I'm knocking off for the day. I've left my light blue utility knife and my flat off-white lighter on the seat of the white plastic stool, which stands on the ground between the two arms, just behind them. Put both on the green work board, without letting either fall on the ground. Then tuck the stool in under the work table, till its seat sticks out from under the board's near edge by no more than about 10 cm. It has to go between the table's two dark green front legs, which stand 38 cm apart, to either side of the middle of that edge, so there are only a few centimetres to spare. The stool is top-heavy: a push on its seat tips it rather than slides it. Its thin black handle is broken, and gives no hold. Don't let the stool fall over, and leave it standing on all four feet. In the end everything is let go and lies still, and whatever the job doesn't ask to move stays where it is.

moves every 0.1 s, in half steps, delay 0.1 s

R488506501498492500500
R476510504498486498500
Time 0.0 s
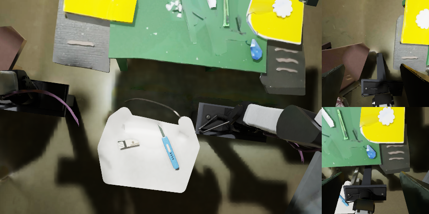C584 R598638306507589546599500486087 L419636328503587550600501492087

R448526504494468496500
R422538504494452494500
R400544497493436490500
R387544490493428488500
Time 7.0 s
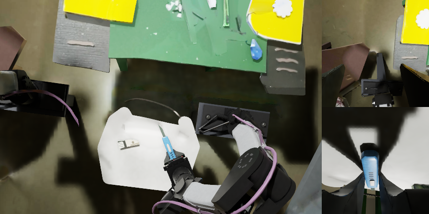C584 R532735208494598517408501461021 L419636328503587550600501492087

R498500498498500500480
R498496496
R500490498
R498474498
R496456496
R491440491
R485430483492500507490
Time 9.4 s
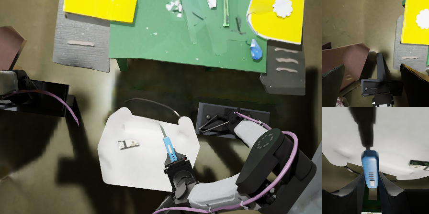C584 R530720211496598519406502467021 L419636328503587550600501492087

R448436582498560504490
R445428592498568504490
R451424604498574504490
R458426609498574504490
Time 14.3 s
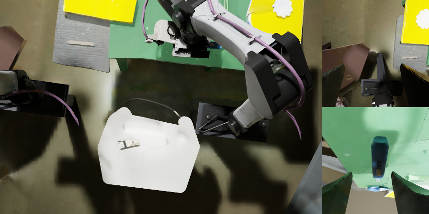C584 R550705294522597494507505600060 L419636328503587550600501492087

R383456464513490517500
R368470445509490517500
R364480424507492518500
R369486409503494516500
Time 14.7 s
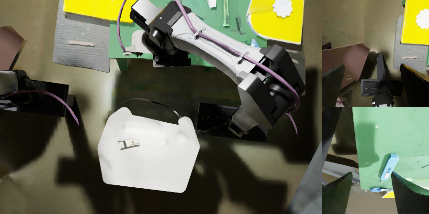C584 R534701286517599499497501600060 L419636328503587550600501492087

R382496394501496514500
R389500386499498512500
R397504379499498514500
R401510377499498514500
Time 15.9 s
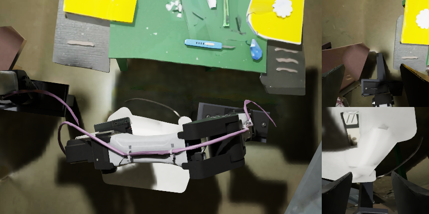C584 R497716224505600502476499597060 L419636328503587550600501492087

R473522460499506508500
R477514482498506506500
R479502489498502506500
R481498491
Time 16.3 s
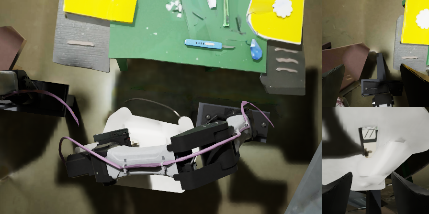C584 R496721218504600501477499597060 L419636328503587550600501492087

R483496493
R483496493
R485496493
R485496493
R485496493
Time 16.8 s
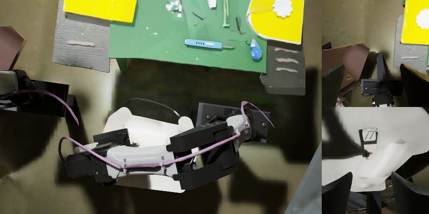C584 R495721218503600501478499597060 L419636328503587550600501492087

R487496493
R490496495
R494498498
hold
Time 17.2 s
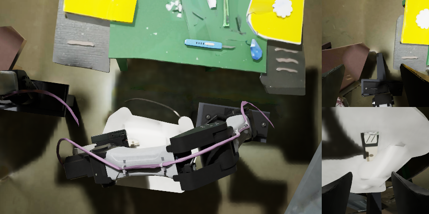C584 R494720217501600501477500597060 L419636328503587550600501492087

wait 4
R500506500
R500510500
R500526500500502500500
R502538500
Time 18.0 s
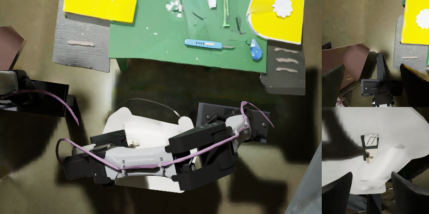C584 R492722216500600500477500597060 L419636328503587550600501492087

R510548501502504496500
R518554503502504494500
R522552504501502492500
R527550506503502492500
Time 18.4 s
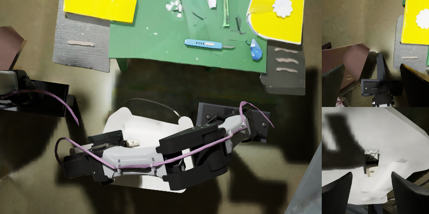C584 R490729216498600500479500598060 L419636328503587550600501492087

R529542506503502492500
R529534506503500492500
R527526506503500492500
R525522506502500494500
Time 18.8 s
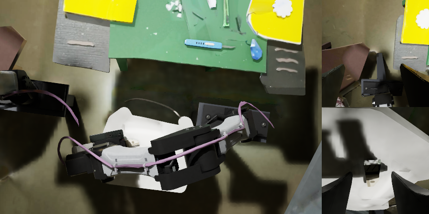C584 R490733216499600500479500598060 L419636328503587550600501492087

R525516506502500494500
R527512506502500494500
R527512506502500494500
R527512506502500494500
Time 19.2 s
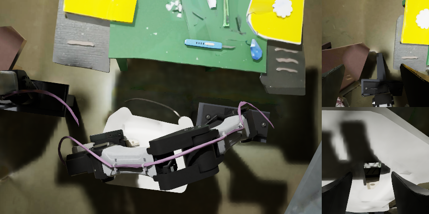C584 R490734216498600500479500598060 L419636328503587550600501492087

R525510506502500494500
R518506505
R508502501
R504500502
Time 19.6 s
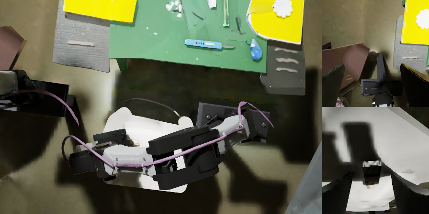C584 R493736216501600501479500598060 L419636328503587550600501492087

hold
hold
R502498500500500500460
R502498500500500500460
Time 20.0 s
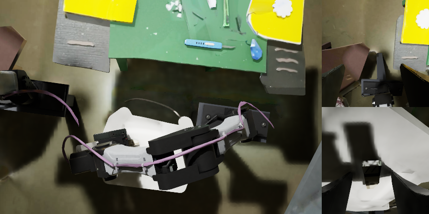C584 R493736216501600501479500598052 L419636328503587550600501492087

R502500500500500500460
R500500500500500500477
R500498500500500500478
R500498500500500500478
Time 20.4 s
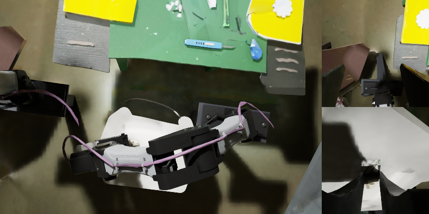C584 R494736216501600501479499598023 L419636328503587550600501492087

R500498498500500500478
R500494498
R500490500
R498474498
R496458498
R490438497
R477420494497500510490
R467420490497500514490
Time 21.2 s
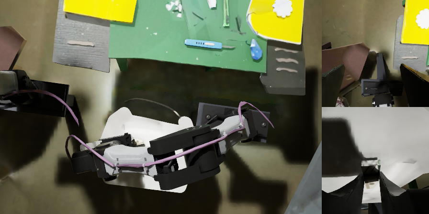C584 R498732218508600503480499598023 L419636328503587550600501492087

R461430489495500516490
R461450491497500514490
R467462492497500512490
R467466492497500512490
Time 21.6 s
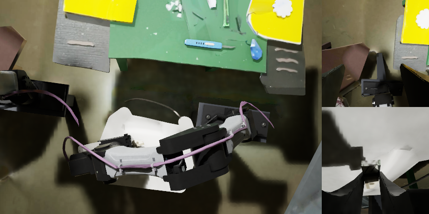C584 R497727217507600502480499598023 L419636328503587550600501492087

R467468492497500512490
R467468492497500512490
R467468492497500512490
R473472494497500512490
R482480497499500508490
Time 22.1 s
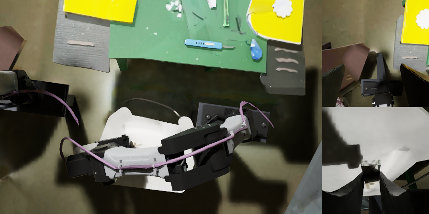C584 R495725217504600501480499598023 L419636328503587550600501492087

R492492499
hold
hold
hold
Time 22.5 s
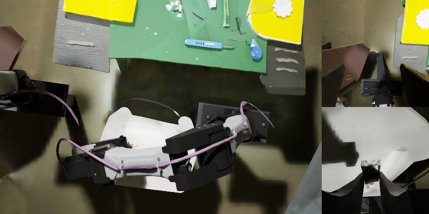C584 R493723216501600501480499598023 L419636328503587550600501492087

R501494512
R500486524
R496462552500504500490
R490442579500506502490
R486420605500508506490
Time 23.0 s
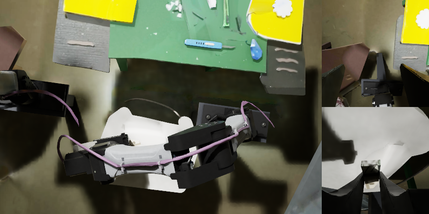C584 R495719222504600501483499599023 L419636328503587550600501492087

R486410615498508506490
R495410621500506506490
R501416624500504506490
R509434628500502504490
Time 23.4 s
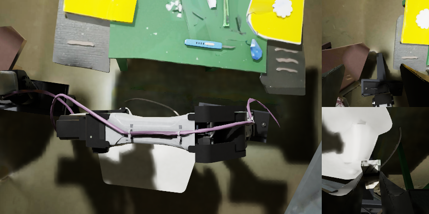C584 R494703241503600500492500600023 L419636328503587550600501492087

R512450634500502504490
R518474643500504502490
R527492646500504502490
R537504648500504500490
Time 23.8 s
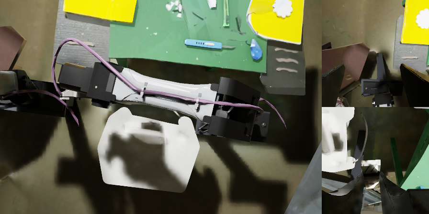C584 R498697264501600500501500600023 L419636328503587550600501492087

R547510645500502498490
R554518634500502498490
R559530626498500496490
R553548596498498494490
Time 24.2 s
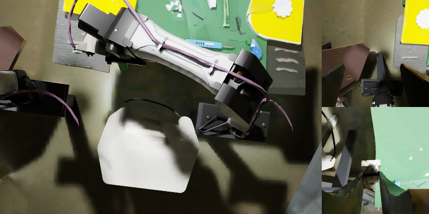C584 R506695287499600501510499600023 L419636328503587550600501492087

R541564573498496494490
R527576538495494492490
R525586510491492489490
R526584494491494487490
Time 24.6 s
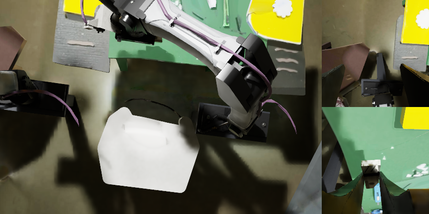C584 R508701297496600504510497599023 L419636328503587550600501492087

R525574492491496487490
R525560492491496487490
R524552492491496489490
R524548492491496489490
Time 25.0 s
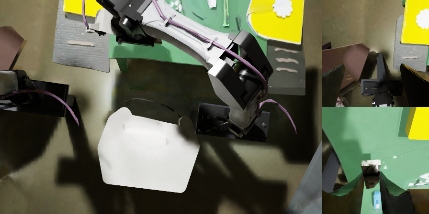C584 R509705297497600503509497600023 L419636328503587550600501492087

R524544492491498489490
R524542492491498489490
R524542492491498489490
R524542492491498489490
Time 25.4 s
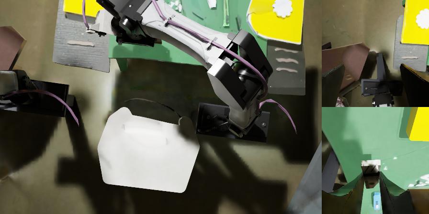C584 R509706297497600503509497600023 L419636328503587550600501492087

R520536495493498490490
R512520497496498494539
R502506500500500498539
R500500502500500500530
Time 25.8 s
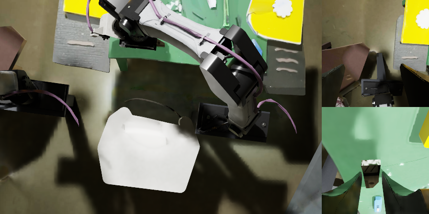C584 R512711296502600499508501600059 L419636328503587550600501492087

hold
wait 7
R500496500 L512504499498506500500
R500492500 L526506498498510500500
R500480500 L557516490492524501500
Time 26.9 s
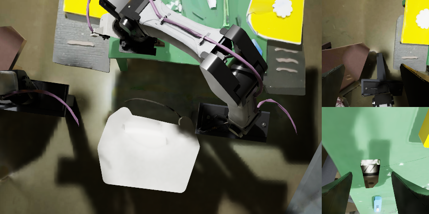C584 R512711296502600499508501600061 L420636328503587550600501491087

R498468502 L583526484488536503500
R490450497502498502500 L606532472486548505500
R476434498504496506500 L616536464484554505500
R456438469507486508500 L617538449484556507500
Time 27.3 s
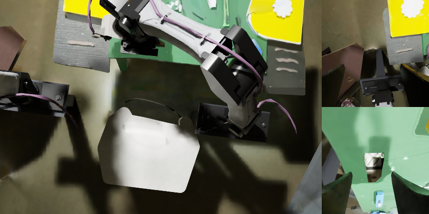C584 R514707295506600496508503600061 L438640324515590541594500465087

R438444440509476509500 L610538442485556509500
R420460394507462508500 L603538432487558511500
R412470368507456510500 L597536427487558511500
R423480349507454508507 L588536419489558513500
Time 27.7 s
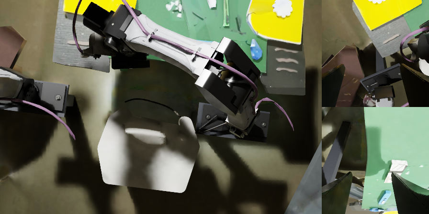C584 R503706280507600497487504599061 L458647314522594527577500436087

R438488340507454508507 L582536414489556513500
R460494334506456506506 L573538406489556515500
R474496331504456504500 L565536403491556517500
R492496330504456504505 L555538400491558517500
